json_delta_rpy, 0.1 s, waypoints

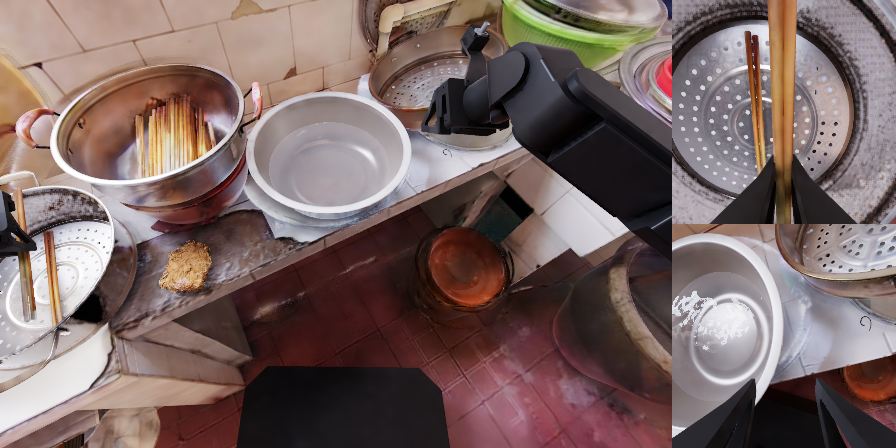R 612 -143 171, 45 30 -84, 22 -95 -23, 47. L 413 504 106, 14 5 -99, 49 -87 3, 10. Base. Camera 217 26 520, 50 0 -86, 1 -100 0

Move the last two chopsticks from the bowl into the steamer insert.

{"right": {"position": {"x": -0.7, "y": -0.3, "z": 0.4}, "rotation": {"roll": -0.2, "pitch": 0.2, "yaw": -0.1}, "grip": 0.48}, "left": {"position": {"x": -5.0, "y": -0.1, "z": -25.0}, "rotation": {"roll": 0.8, "pitch": -0.7, "yaw": -0.6}, "grip": 0.06}}
